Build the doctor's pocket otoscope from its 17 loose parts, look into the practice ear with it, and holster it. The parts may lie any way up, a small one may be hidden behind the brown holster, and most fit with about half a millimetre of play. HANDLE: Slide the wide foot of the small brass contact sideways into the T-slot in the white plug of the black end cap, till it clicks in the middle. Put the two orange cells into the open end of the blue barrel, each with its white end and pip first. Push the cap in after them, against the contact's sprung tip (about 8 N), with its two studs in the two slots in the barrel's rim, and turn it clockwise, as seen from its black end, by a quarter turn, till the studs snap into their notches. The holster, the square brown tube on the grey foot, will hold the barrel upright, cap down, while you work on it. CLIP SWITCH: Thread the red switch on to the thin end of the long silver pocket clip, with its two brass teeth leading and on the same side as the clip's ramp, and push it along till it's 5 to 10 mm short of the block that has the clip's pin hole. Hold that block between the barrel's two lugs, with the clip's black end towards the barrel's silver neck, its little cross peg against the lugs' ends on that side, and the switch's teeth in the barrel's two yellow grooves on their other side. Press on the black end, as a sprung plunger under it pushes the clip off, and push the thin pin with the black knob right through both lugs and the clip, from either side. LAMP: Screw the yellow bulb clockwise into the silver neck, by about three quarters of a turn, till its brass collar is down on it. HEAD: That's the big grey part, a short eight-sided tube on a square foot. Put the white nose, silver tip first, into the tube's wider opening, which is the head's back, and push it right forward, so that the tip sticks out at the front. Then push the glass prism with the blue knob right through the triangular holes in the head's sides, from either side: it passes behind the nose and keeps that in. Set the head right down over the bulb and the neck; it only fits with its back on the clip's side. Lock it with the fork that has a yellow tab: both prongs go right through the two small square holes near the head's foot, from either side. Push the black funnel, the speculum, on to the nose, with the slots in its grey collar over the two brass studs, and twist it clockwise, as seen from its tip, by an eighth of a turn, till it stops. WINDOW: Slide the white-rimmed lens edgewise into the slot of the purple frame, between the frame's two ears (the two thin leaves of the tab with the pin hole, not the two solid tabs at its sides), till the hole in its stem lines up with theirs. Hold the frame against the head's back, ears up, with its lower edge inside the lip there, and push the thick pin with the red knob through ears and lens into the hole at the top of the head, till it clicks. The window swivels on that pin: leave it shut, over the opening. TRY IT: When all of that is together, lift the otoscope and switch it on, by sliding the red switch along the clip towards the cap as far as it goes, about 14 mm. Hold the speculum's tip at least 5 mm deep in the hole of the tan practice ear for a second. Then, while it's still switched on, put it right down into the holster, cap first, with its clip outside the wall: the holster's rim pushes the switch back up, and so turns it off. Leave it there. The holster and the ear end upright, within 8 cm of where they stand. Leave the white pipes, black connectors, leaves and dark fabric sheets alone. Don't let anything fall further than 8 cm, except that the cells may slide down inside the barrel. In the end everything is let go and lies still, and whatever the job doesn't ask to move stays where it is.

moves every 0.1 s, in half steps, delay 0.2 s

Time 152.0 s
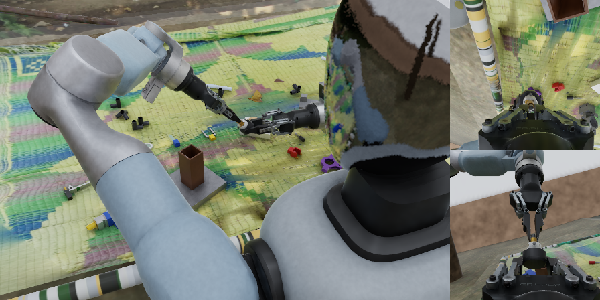C542 R509670464404498473474524593035e633639421 L509667465571569508466524591011e443584377

R496494480499494502490 L482506518503494503490
R496494478499494502490 L483506516505494504490
R496496484 L486504512503496503490
R497496491499496502490 L490502512
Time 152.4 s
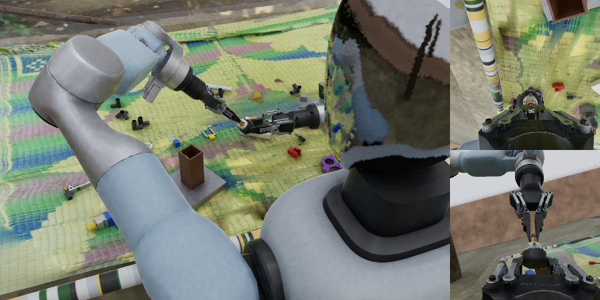C542 R509670464404498473474524593035e632640421 L509667465572569508466524591011e443584377

R499500496499498502490 L493502510501498502490
R501500498 L498500508
L496500507
R499500496 L496500507
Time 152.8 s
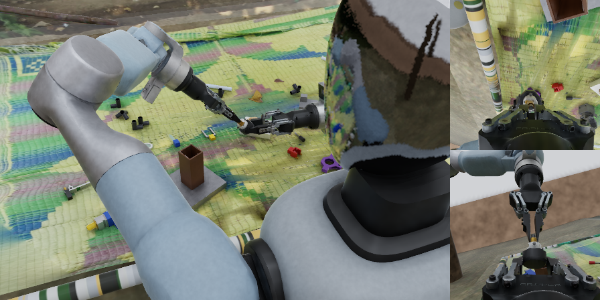C542 R509670464404498473473524593035e632640421 L509667465571570509466524591011e443584377

R499500496 L496502507
R499500496 L496502507
R499500496 L494500506
R499500496 L494500506
R499500496 L496502507
R499500496 L496500507
R499500496 L496500507500500500520
R499500496 L496500507500500500520
L496502507502498501517
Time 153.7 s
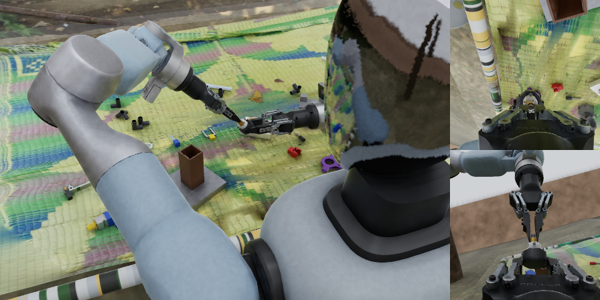C542 R509670464404497473473524593035e632640421 L509667466571570509466524591012e443584377

L499504502500500500505
R501502504
R501500504
hold
